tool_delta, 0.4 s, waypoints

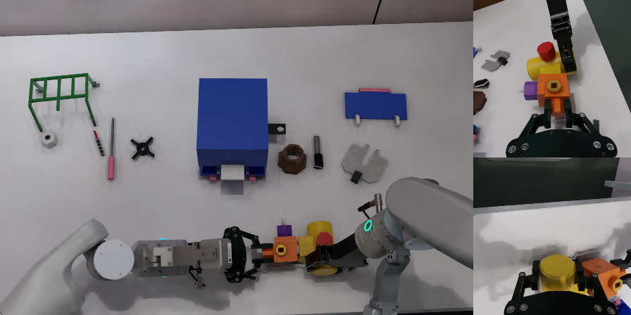R 148 1001 300, -38 92 -1, -92 -38 -4, 44. L 45 990 319, 93 33 15, 6 28 -96, 16. Camera 1039, 0 89 45, 100 0 0

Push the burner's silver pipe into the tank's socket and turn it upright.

R499500501500500500456 L499494501489500471484
